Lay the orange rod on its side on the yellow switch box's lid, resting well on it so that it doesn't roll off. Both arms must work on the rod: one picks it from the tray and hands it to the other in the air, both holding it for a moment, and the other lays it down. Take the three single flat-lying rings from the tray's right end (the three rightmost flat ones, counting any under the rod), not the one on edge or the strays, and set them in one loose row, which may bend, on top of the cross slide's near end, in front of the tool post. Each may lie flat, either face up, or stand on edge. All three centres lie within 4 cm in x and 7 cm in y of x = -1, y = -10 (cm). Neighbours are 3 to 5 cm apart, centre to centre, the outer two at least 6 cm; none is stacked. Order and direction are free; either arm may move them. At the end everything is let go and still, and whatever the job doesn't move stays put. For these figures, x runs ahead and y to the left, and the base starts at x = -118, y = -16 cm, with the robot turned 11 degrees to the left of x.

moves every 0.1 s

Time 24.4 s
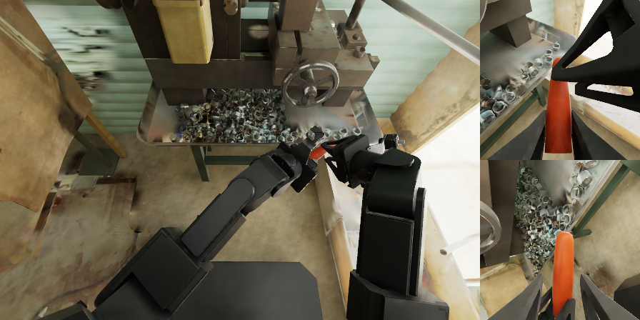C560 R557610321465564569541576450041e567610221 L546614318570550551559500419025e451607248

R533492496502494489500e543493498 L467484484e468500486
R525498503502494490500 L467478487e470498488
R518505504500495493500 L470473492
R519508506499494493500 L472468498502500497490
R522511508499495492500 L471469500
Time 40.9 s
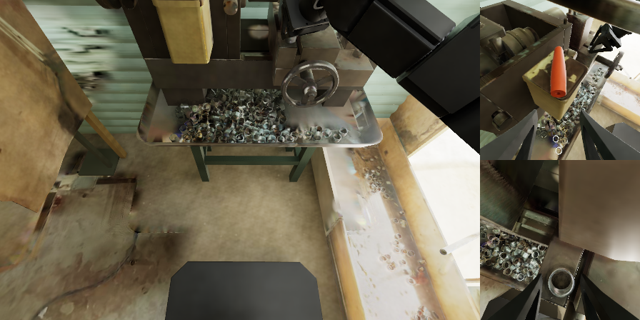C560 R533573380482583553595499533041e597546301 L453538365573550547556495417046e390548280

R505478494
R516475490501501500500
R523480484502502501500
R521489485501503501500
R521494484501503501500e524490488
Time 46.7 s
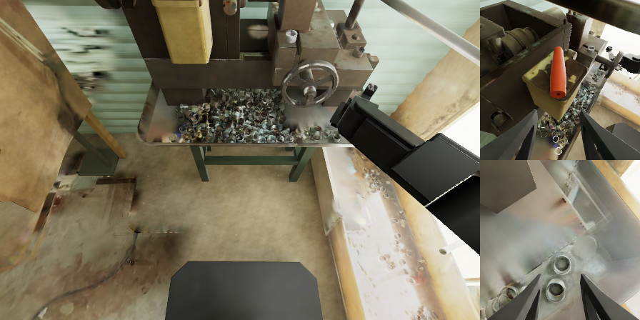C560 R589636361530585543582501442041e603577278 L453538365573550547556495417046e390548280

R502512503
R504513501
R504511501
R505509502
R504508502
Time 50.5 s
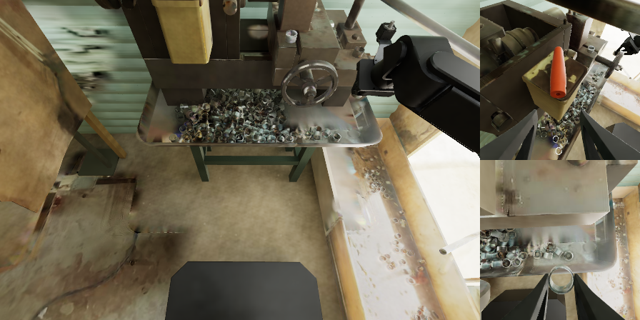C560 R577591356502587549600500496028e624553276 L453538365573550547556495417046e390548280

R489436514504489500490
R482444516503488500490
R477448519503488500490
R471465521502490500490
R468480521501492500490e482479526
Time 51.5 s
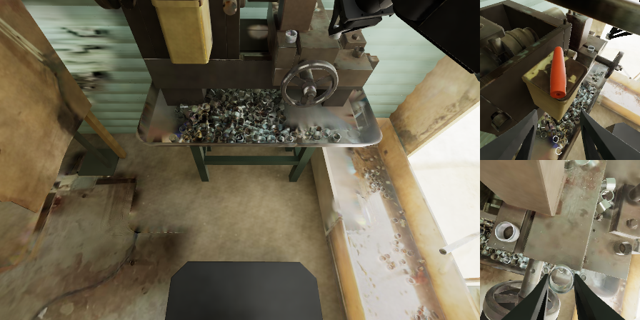C560 R553566372486586550597500526028e613537293 L453538365573550547556495417046e390548280

R478498510500496500490e486487514
R489501510500498498490
R489507511500498499490
R484509511499497499490
R486506506499497499490
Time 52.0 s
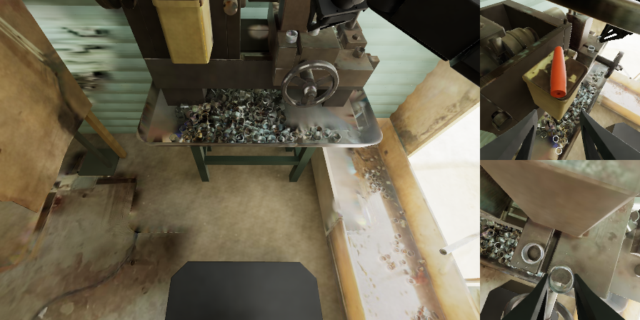C560 R544567377484586549595500532028e607534299 L453538365573550547556495417046e390548280

R495507505
R500508505
R500510504e499496502
R498512502e498497502
R500507501
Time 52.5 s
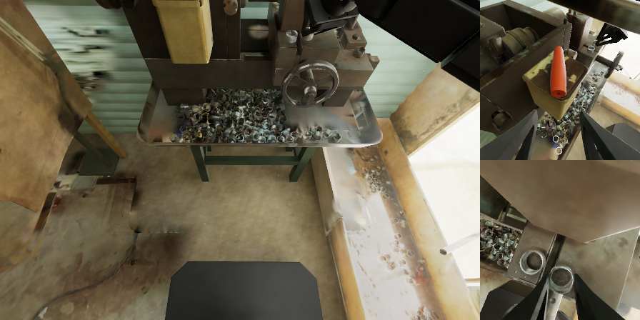C560 R543571379484586548595500532028e605534300 L453538365573550547556495417046e390548280

R500504502
R500506502
R500509501
R500509500
R500506499
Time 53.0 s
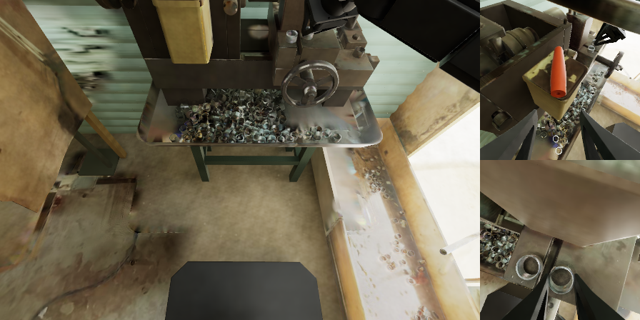C560 R543571380484585550595500532028e604534300 L453538365573550547556495417046e390548280

R499505499
R499505498
R499505498
R499505498
R499504498
R499503499
R500503499
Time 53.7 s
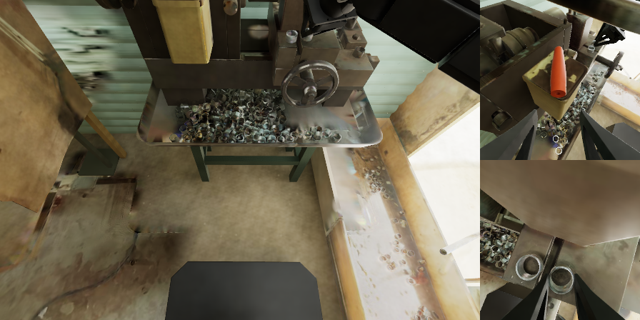C560 R543572380484586549595500532028e604534300 L453538365573550547556495417046e390548280

R500502499
hold
hold
hold
hold
R500499500500499500514
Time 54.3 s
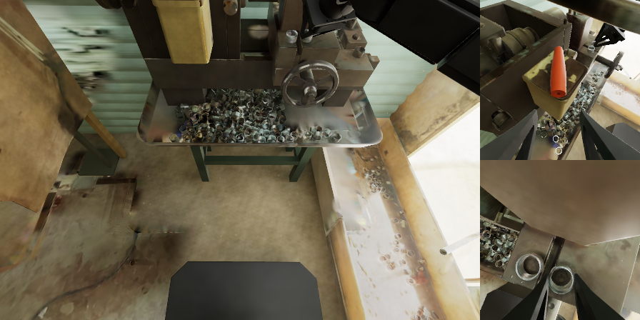C560 R543573379484586549595500533028e604535300 L453538365573550547556495417046e390548280

R500500500500499500511
R501499500500500500508
hold
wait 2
R503488498
R506477495
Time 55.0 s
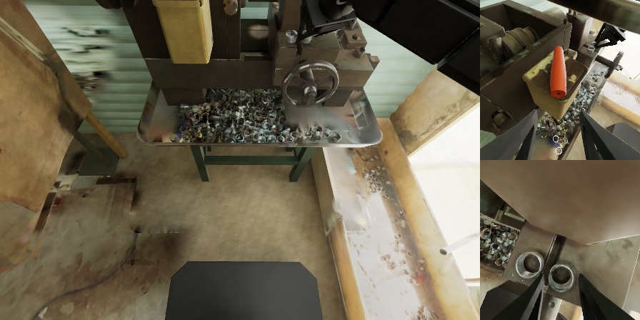C560 R543573378484587547594499533037e605534300 L453538365573550547556495417046e390548280

R517475490502501501500
R528475485504500501500
R530481485504500501500
R529489484503500501500
R526493482503499502500
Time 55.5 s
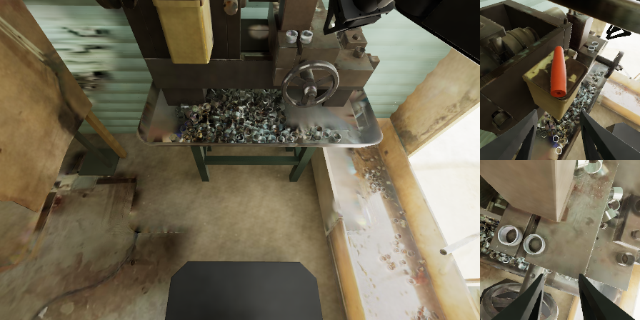C560 R556566372485585551595498532037e616532292 L453538365573550547556495417046e390548280

R531499479
R524500484
R520503485502500501500
R519507482504498502500
R527516476
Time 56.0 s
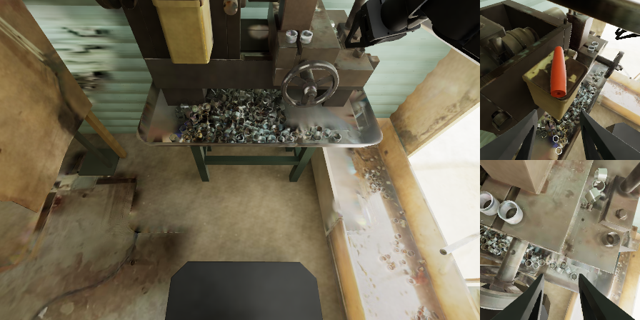C560 R568571364483583553595499532037e626534281 L453538365573550547556495417046e390548280

R523511483
R513511487502500501500
R508516486504499502500
R514529479
R514521484500500500500
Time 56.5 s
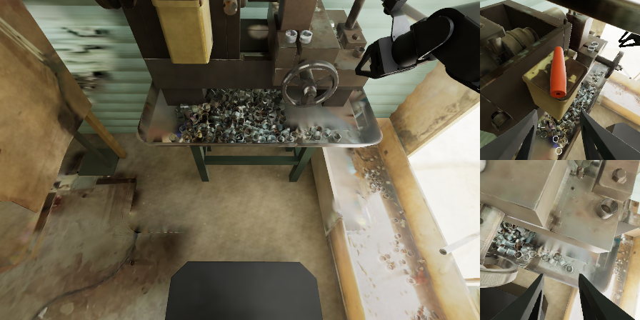C560 R576582358483582555595499531037e632538272 L453538365573550547556495417046e390548280

R509518488
R506522488
R509533483500499500500
R509524487
R509524490498499499500e502509491
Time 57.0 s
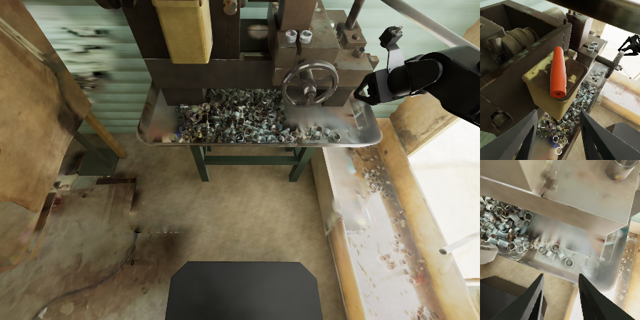C560 R578594352481581555594500534037e634541266 L453538365573550547556495417046e390548280

R508526494499498499500e500511493
R513536494496499498500
R513526498497500498500
R511525501496499497500
R508532500494495496500
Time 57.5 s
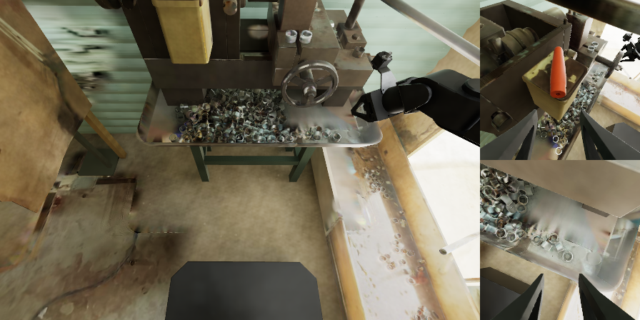C560 R581605350480583551593499538037e634544265 L453538365573550547556495417046e390548280

R509540501492495495500
R509529502494498496500
R508527505493498496500
R507529507491495495500
R508531509491495494500
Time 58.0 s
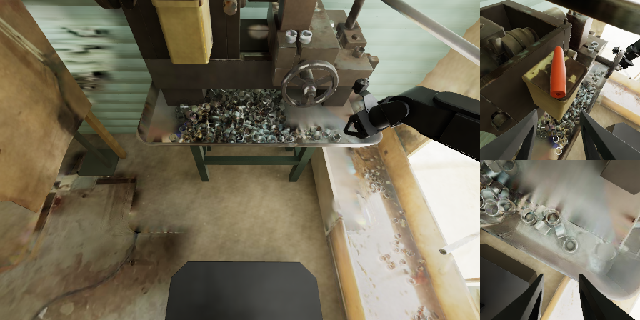C560 R584623348481592535588500547037e630549270 L453538365573550547556495417046e390548280

R507513512496498496500
R509507513497499497500e491504509
R507509510497497497500e490505510
R503510512497499498500
R503509508497499498500
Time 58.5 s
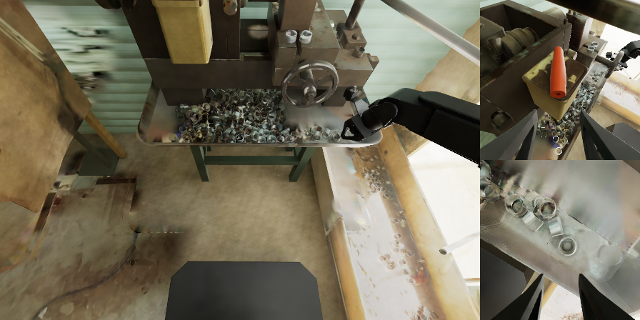C560 R586633350484596525585500553037e624552276 L453538365573550547556495417046e390548280

R504504509498499498500
R504502509499499498500
R503501509499499498500
R501502508499499498500
R501503508499499498500
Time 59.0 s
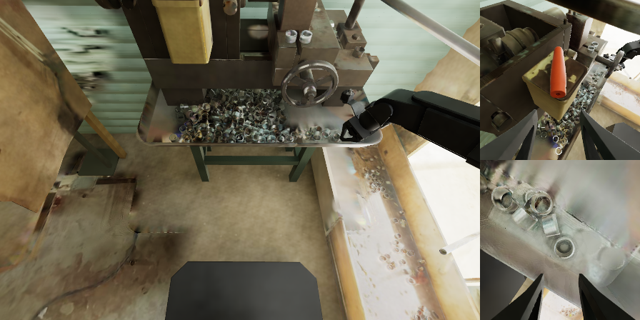C560 R587637351486597520583501555037e621553279 L453538365573550547556495417046e390548280

R501502508499498498500
R501499508
R501495508
R501494506
R500494506
R500494506
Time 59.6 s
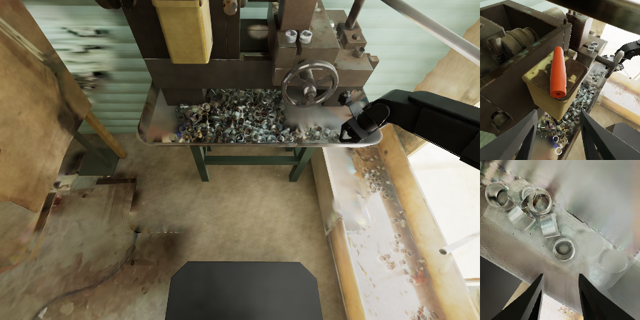C560 R587638351487597518583501556037e620553281 L453538365573550547556495417046e390548280

R500494506
R500496505
R500498503
hold
hold
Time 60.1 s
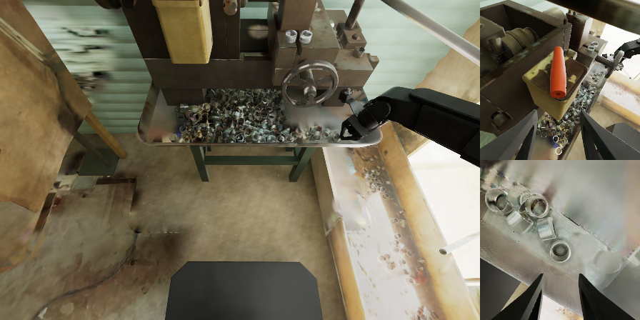C560 R587637353487597519583500556037e619553281 L453538365573550547556495417046e390548280

hold
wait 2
R497506504
R495511507
R495512506
R498510505
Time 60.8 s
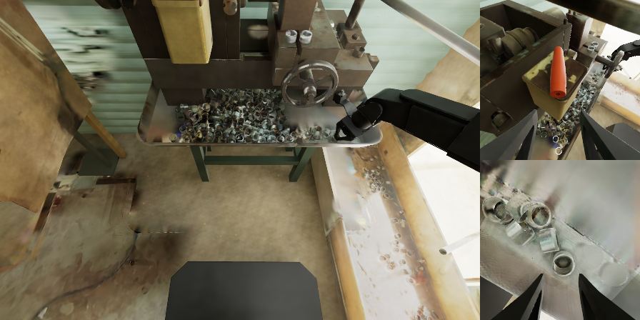C560 R585640355487597519582500557037e616554284 L453538365573550547556495417046e390548280

R502508504
R501507504
R499505503
R498505503
R499506503
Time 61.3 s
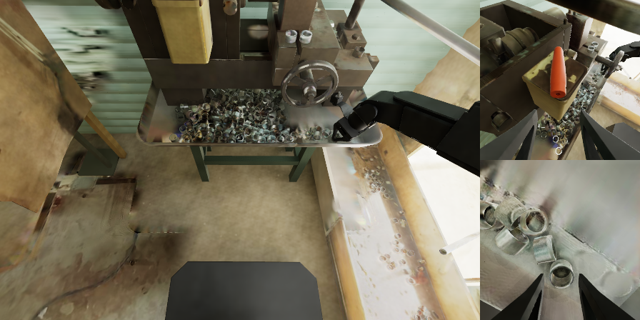C560 R585644357487597519582500557037e613556286 L453538365573550547556495417046e390548280

R499506504
R500504502
R501501501
hold
hold
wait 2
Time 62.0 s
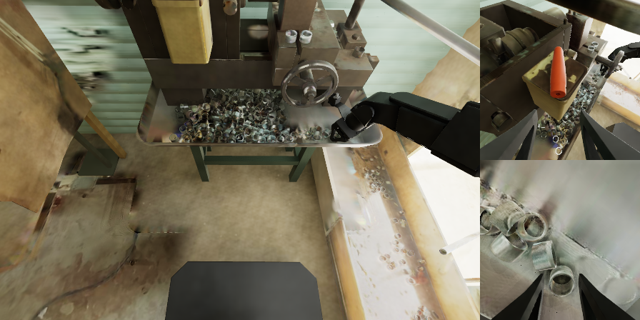C560 R584645357487597518582500557037e611556287 L453538365573550547556495417046e390548280

R501500500500501500477
R502500500500501500477
R501500500500500500488
R501500500500500500489
R501500500500500500489
R503489495
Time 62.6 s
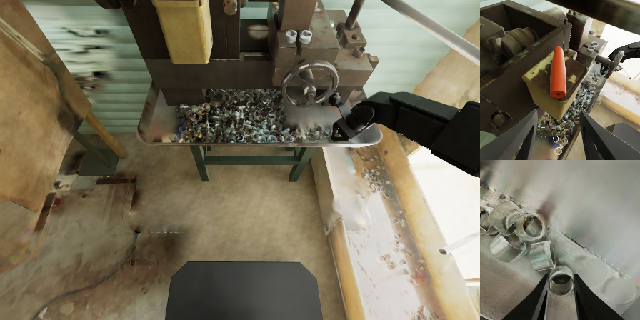C560 R584645357487597519583500556027e611556287 L453538365573550547556495417046e390548280

R506479490
R502463489505502503490
R496453492510506506490
R484450491513506510490
R500500500500500500490 B500500500
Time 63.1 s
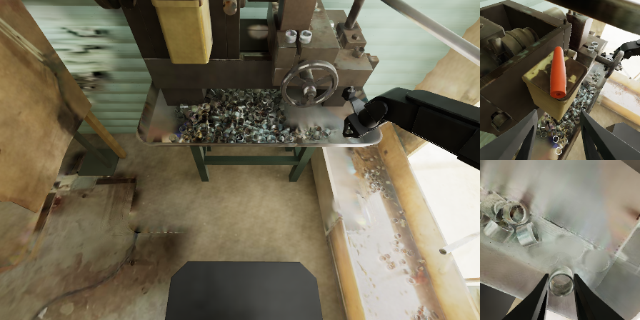C560 R589637354490597523586497551027e619553281 L453538365573550547556495417046e390548280

R500500500500500500490
R510503510502510497490
R495499498
R493497499
R493496499
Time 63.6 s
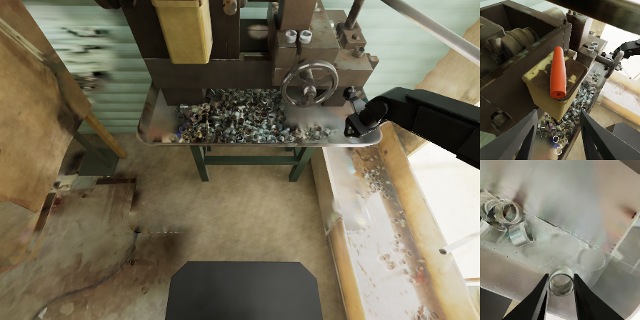C560 R592638356495597524588493546027e620553281 L453538365573550547556495417046e390548280

R493498495505501508490
R493500491510503514490
R498493487511505512490
R502487485511505508490
R492474487509505506490
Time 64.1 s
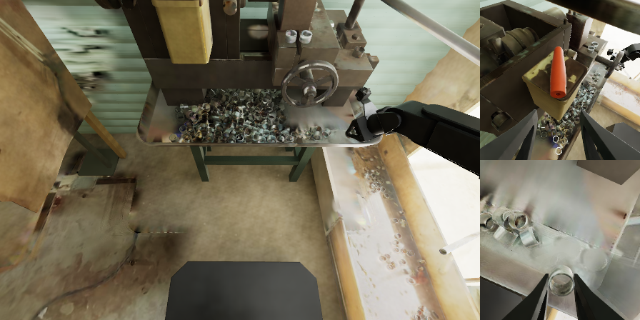C560 R591635355483589542592499539027e626555272 L453538365573550547556495417046e390548280

R485465489505506504490
R478452493506506504490
R477445493507508504490
R476443494505507504490
R475444495503505503490e504497496
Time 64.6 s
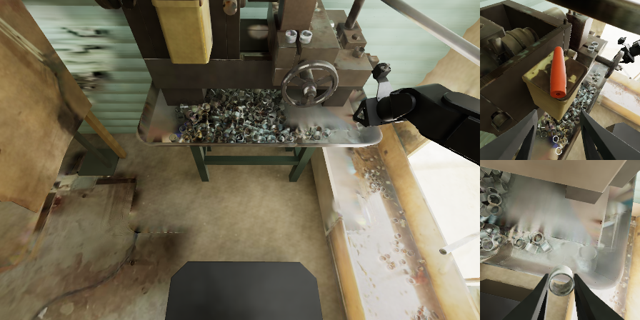C560 R587614352490584552598499521027e632551265 L453538365573550547556495417046e390548280

R476442502501504502490e499497504
R476437509502504503490
R472438515501503502490
R470438517499501501490
R470441519497501501490
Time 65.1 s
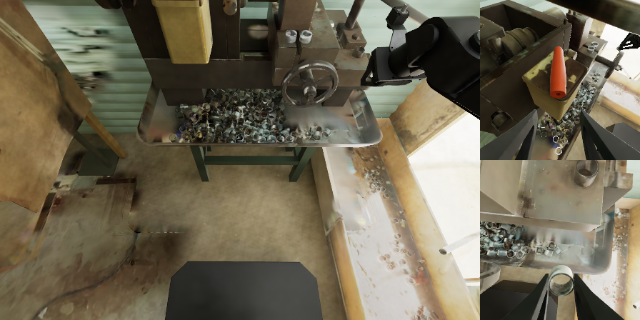C560 R578584356495587548600501509027e628544274 L453538365573550547556495417046e390548280

R472446520496502500490
R468456525495502500490
R467463530494504499490
R469479530495504499490e465469540
R470491528496503499490e467472533
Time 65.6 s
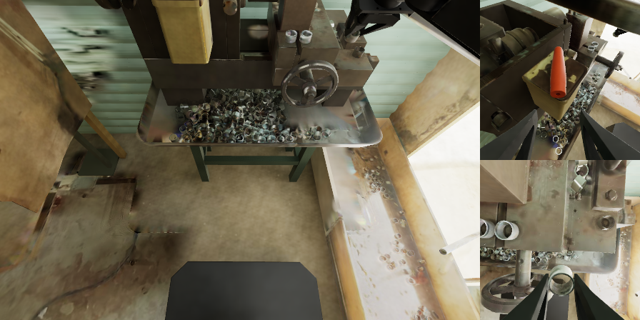C560 R562564368496591541600503504027e615532293 L453538365573550547556495417046e390548280

R478499523494504497490
R486502514496503499490
R486505513497502500490
R489507514497502499490e482483513
R486507516497502499490e479479514
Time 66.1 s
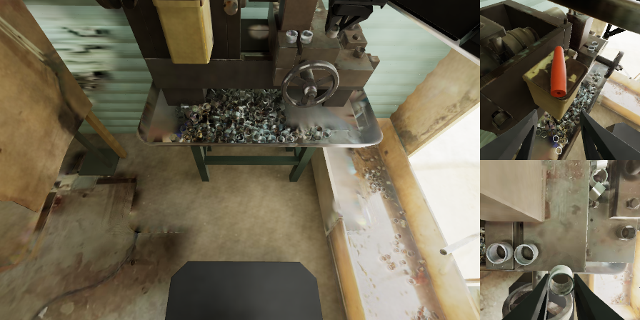C560 R554566375497594535600502501027e605527301 L453538365573550547556495417046e390548280

R490500512
R495505508
R499512504
R499514503e494494503
R496514502e494491504
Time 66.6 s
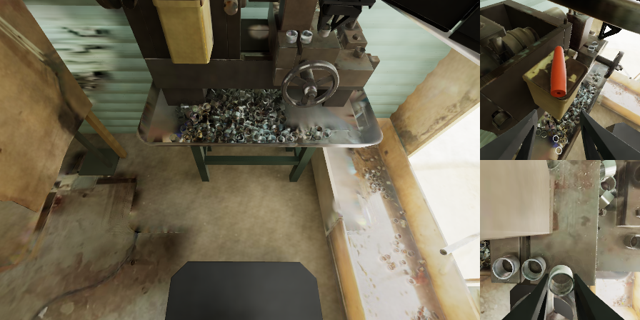C560 R552570378498594535600502500027e601523304 L453538365573550547556495417046e390548280

R500508502
R499500504
R497502503
R497507502
R497507501
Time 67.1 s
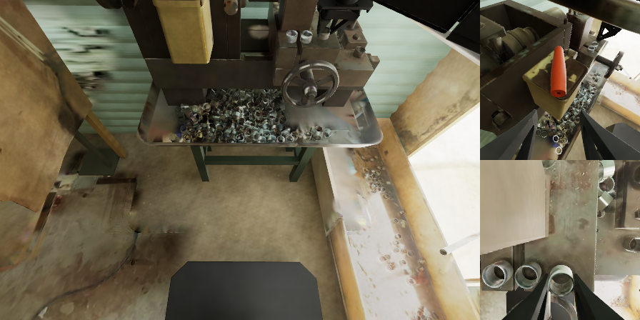C560 R552571379499593536600501500027e600522304 L453538365573550547556495417046e390548280

R497505500e496494502
R497504500e496494502
hold
hold
hold
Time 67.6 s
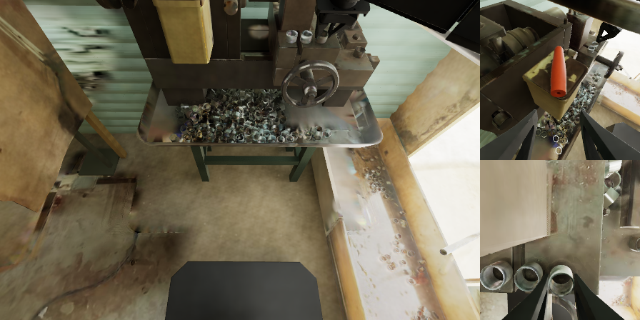C560 R552573379498594534600502500027e600522304 L453538365573550547556495417046e390548280

hold
hold
hold
hold
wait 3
R500500500499501500514
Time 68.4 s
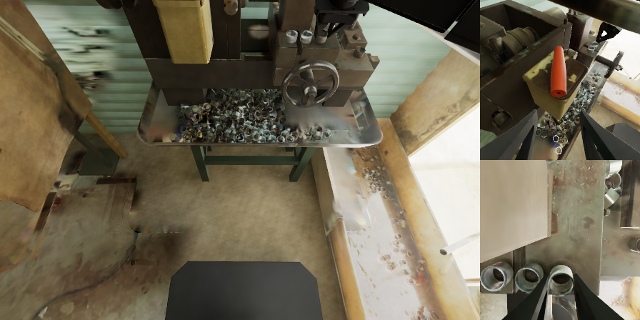C560 R552573379499594534600501500028e599521305 L453538365573550547556495417046e390548280

R500500500499501500508
R500499500500500500505
hold
hold
hold
R501490498501499501500
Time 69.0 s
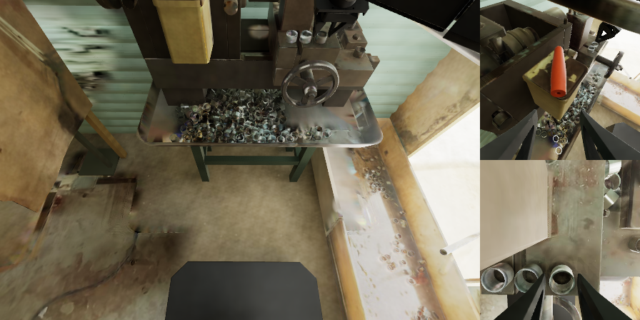C560 R551572380499594534600501499035e599521305 L453538365573550547556495417046e390548280

R501480496
R502468491
R503463488
R503469487
R502476487
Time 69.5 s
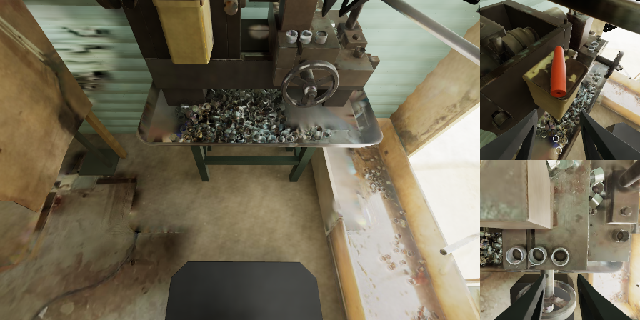C560 R552559376499594535600502499035e602514303 L453538365573550547556495417046e390548280

R501488490e508485494
R501495495e505489496
R504498498
R503501498
R503502498
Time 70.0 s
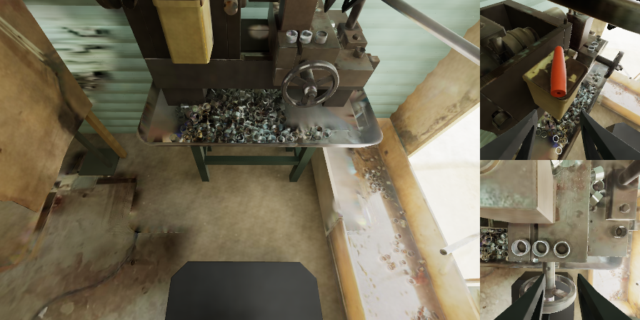C560 R551556374498594535600502500035e603510302 L453538365573550547556495417046e390548280

R502502498
R501501498
hold
hold
hold
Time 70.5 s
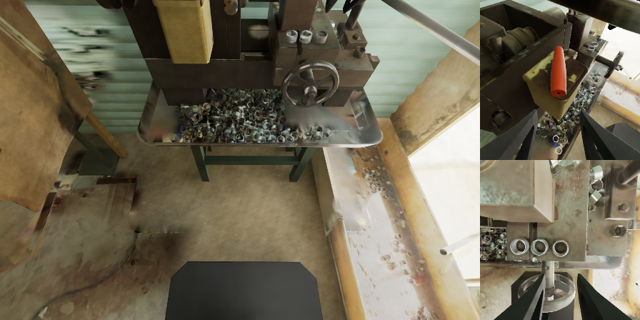C560 R552556374498594535600502500035e604510302 L453538365573550547556495417046e390548280

hold
hold
hold
hold
hold
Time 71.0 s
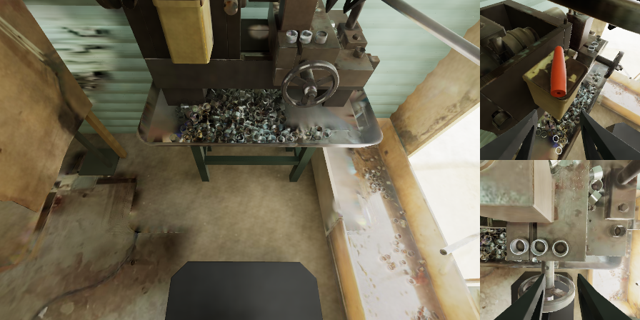C560 R552556374498594535600502500035e604510302 L453538365573550547556495417046e390548280

hold
hold
hold
hold
hold
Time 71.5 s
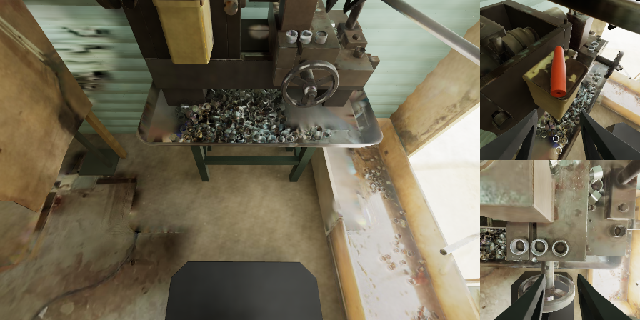C560 R552556374498594535600502500035e604510302 L453538365573550547556495417046e390548280

done
